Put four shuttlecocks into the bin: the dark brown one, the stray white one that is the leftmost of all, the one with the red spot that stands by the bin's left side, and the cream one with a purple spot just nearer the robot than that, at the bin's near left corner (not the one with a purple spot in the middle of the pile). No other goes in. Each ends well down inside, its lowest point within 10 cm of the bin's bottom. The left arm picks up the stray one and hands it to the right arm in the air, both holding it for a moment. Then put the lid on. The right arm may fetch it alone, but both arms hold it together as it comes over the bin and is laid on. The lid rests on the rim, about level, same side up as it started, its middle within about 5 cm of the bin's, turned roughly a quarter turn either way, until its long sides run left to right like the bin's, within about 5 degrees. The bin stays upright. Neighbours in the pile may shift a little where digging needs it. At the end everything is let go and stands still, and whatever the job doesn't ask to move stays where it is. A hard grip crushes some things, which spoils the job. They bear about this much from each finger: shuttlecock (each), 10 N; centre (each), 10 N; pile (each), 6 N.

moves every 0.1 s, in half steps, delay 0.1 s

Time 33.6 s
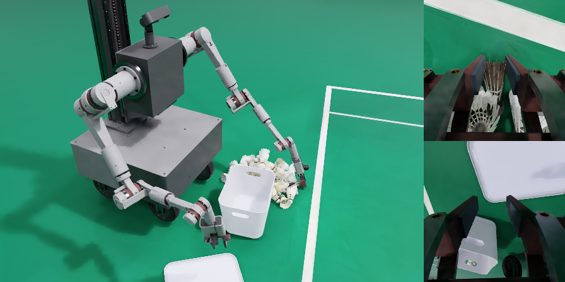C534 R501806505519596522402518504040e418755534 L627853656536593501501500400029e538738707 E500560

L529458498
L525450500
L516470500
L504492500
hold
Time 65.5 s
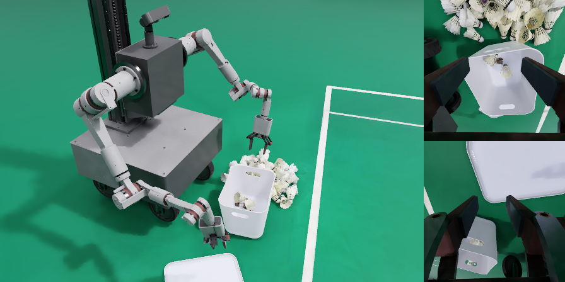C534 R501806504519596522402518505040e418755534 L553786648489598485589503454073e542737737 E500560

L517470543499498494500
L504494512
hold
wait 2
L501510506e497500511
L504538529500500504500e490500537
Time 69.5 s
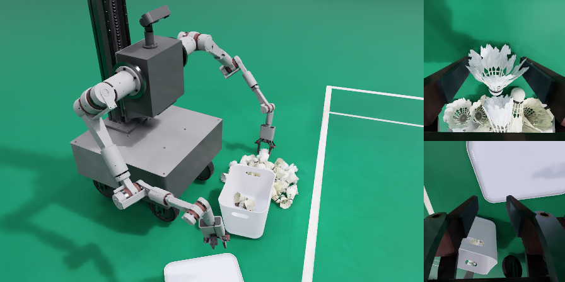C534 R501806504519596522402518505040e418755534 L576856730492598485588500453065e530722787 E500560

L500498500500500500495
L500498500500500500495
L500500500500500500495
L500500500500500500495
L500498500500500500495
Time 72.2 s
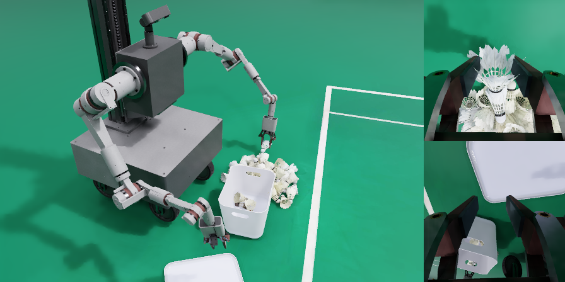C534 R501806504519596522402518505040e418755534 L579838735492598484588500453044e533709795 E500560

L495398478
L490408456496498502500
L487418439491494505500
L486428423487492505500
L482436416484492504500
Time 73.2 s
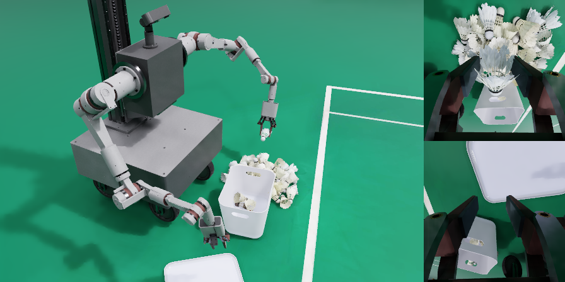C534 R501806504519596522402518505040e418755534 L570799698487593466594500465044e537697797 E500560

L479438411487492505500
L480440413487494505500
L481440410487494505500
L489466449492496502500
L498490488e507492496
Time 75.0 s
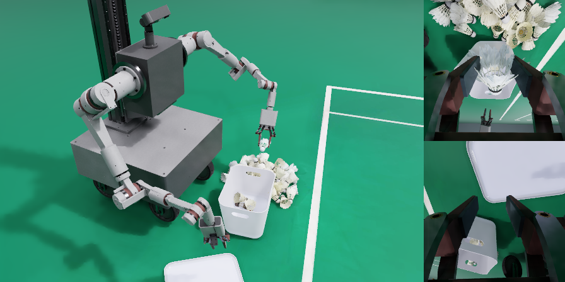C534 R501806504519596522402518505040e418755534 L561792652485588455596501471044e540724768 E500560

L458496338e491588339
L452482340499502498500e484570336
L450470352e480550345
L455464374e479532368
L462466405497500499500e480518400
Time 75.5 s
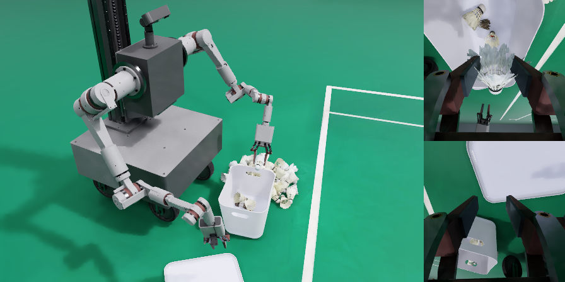C534 R501806504519596522402518505040e418755534 L550788614485588455596501470044e537742733 E500560

L476478443e487508441
L490490478e497500477
L498498496
hold
hold
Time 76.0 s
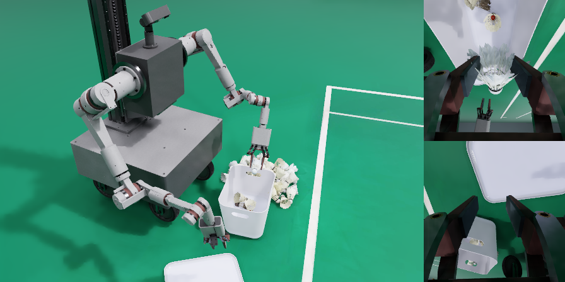C534 R501806504519596522402518505040e419755535 L547785606486588455595500470044e535744721 E500560

hold
R509496509501502502500e505498502
R531486531504504500500e516494505
R559472563510504497500e527490508
R580462593513506495500e538486511
R592450616516506496500e547480516
R594440636518506499500e556474515
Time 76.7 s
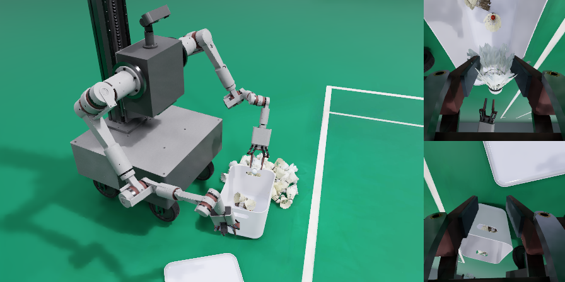C534 R517798524522593531403519513040e427752537 L547785606486588455595500470044e535744721 E500560

R591432647519506501500e561470517
R580430652520506503500e561468520
R568430654518506508500e561464520
R554434646515506510500e558462519
R540440633513506511500e552466520
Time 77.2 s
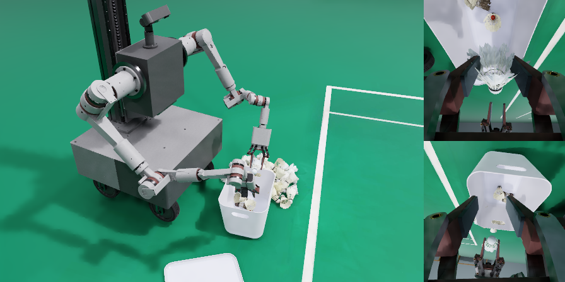C534 R537780565520587545403510524040e441744542 L547785606486588455595500470044e535744721 E500560

R526450616511504512500e544468517
R516458593507504510500e535472515
R509470568505504509500e524480510
R503484539e515486506
R502494512e504496503
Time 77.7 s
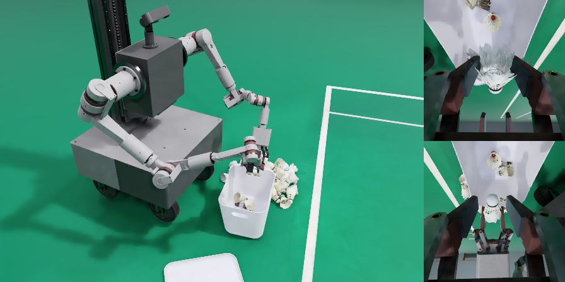C534 R541770587514585550404499528040e450738545 L547785606486588455595500470044e535744721 E500560

hold
hold
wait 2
R508526523e498502501
R520580562e494508506
R515592562e494508506
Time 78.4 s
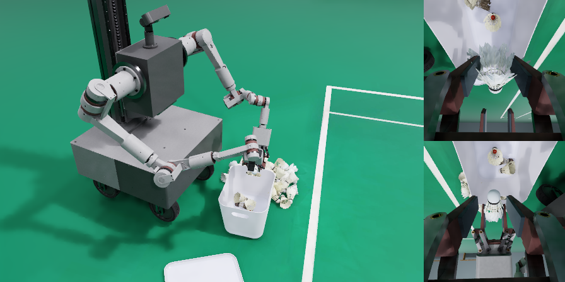C534 R545778593516585550404501529040e450738545 L547785606486588455595500470044e535744721 E500560

R502548529e497504504
R500508504
hold
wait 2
R500498500500500500495
R500498500500500500495
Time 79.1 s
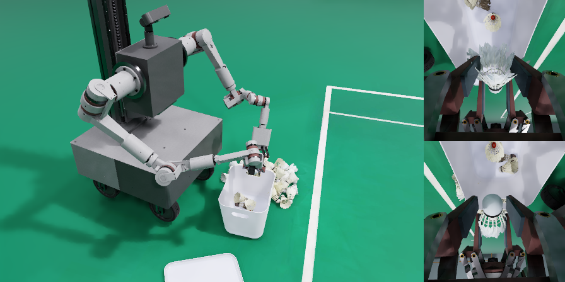C534 R544784598514585550404499528039e450739546 L547785606486588455595500470044e535744721 E500560

R500498500500500500495
R500500500500500500495
R500500500500500500495
R500498500500500500495
R500498500500500500495
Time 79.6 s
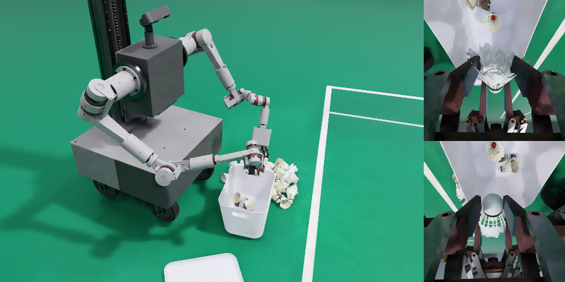C534 R544784598514585550404499528030e450739546 L547785606486588455595500470044e535744721 E500560

R500500500500500500495
R500500500500500500495
R500500500500500500495
R500498500500500500495
R500498500500500500495
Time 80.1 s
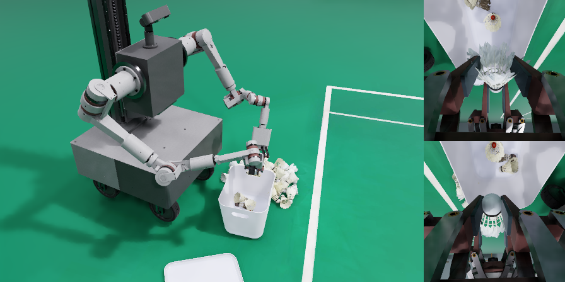C534 R544784598514585550404499528023e450739546 L547785606486588455595500470043e535744721 E500560

R500500500500500500495
R498500501500500500495
R500500500500500500508
hold
hold
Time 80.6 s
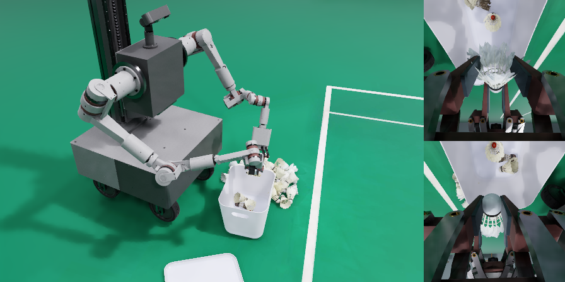C534 R545784598514585550404499528023e450739546 L547785606486588455595500470043e535744721 E500560

hold
L500498500502498499527
L500498500502500499527
L500498500500500500518
hold
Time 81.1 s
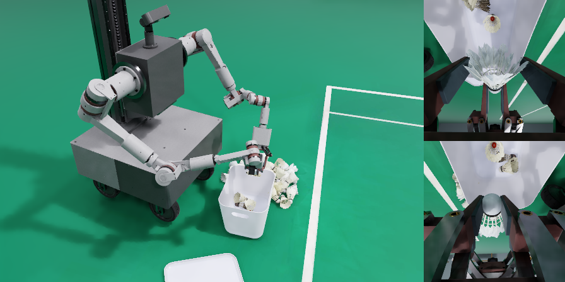C534 R545784598514585550404499528023e450739546 L547785606486588455596500471069e535744722 E500560

hold
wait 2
L507484517
L511470533
L518452554e490508519
L522434570e489510522
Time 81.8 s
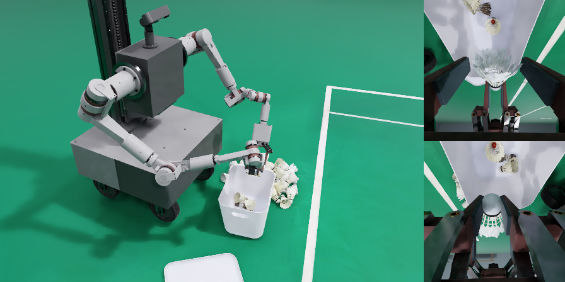C534 R545784598514585550404499528023e450739546 L550779614487589456596500471069e536744724 E500560

L515450549498500501488
L513472527499500498488
L509476525500500500478e485510494
L507476526500500500486e479516486
L506476519498500501479
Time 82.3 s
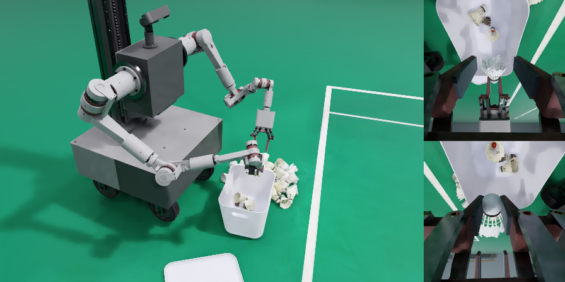C534 R545784598514585550404499528023e450739546 L553769624487588455596500471045e534745726 E500560

L508476523498500501486
L506486515500498500492e493506495
L502496504e489508488
L498498496
hold
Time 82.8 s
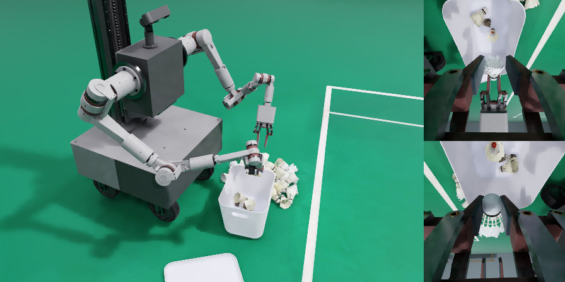C534 R545784598514585550404499528023e450739546 L554766627487588455596500472031e533746726 E500560

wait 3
R499508503e499500498
R493534508496498502500e496502497
R485566515491498505500e496504497
R477596517488498507500e493506495
R469620510484496509500e492508493
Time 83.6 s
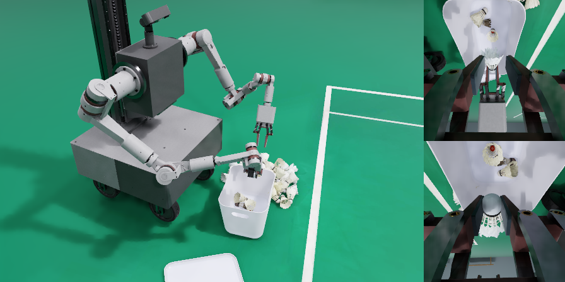C534 R542797601512588546404499527023e449740545 L554766627487588455596500472031e533746726 E500560

R461636499482498510500e490508494
R457640487482500510500e488510491
R453636476481500508500e490508490
R453624464481500506500e490506490
R458604459483500507500e493504490
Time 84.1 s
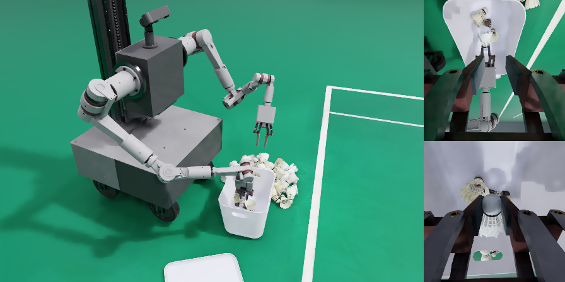C534 R532833597505595530404497527023e446742543 L554766627486588455596500472031e533746726 E500560

R468576465488500504500e494502494
R480544476492500502500e495502496
R492516489e499500498
hold
hold
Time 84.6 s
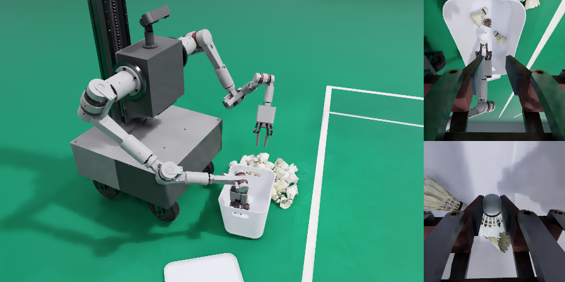C534 R527844591503597524404496527023e445743542 L554766627486588455596500472031e533746726 E500560

hold
hold
R500500500500500500514
R500500500500500500513
R500500500500500500509
hold
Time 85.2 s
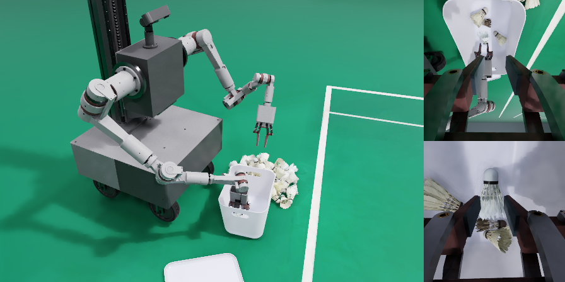C534 R527844591503597524404496528035e445743542 L554766627487588455596500472031e533746726 E500560

hold
hold
R500478496
R499460489
R499434482
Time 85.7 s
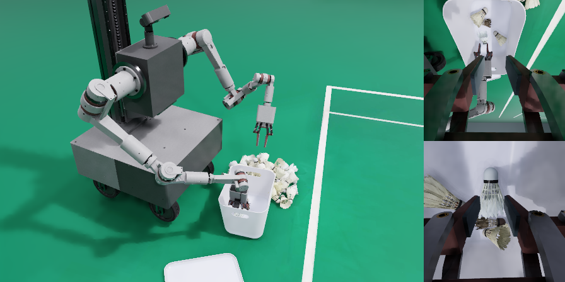C534 R526840591503597525404496528035e444742540 L554766627487588455596500472031e533746726 E500560

R498412476e481504474
R502406474e482506483
R500408479
R497410470
R496410463
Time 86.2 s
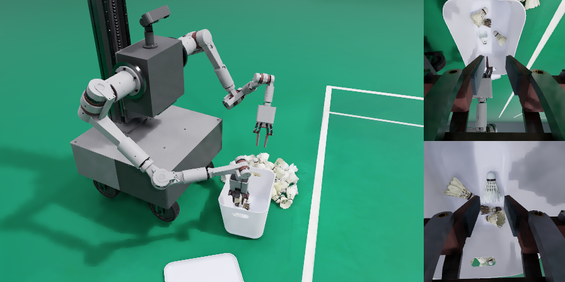C534 R525816584503597524404496528035e441741531 L554766627487588455596500472031e532746726 E500560

R493416454497506495500e481498469
R490422444493510490500e470506466
R483432439492512489496
R481436431490514485500
R476440426488514486493
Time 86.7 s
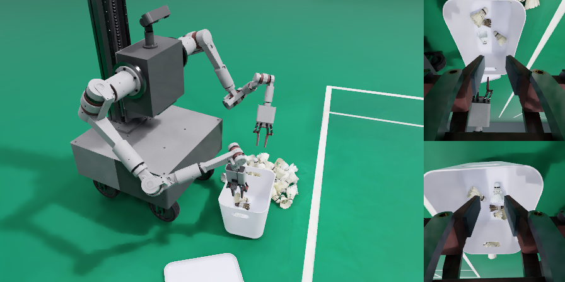C534 R522795569514598517407507536032e435739520 L554766627487588455596500472031e532746726 E500560

R476442426489514488495
R478442426489514488494
R478442426488514486500e461500466
R488468457493506492500e477504487
R497494490
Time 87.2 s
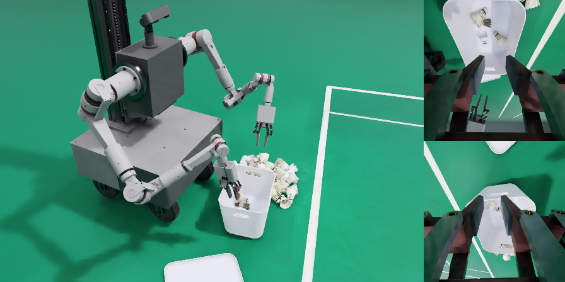C534 R516782550525597505413520546025e426739510 L554766627486588455596500472031e532746726 E500560

hold
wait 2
R498506496e495502498
R492522489500494500500e482504492
R480546475499488503500e462508484
R468570458499484503500e444512476
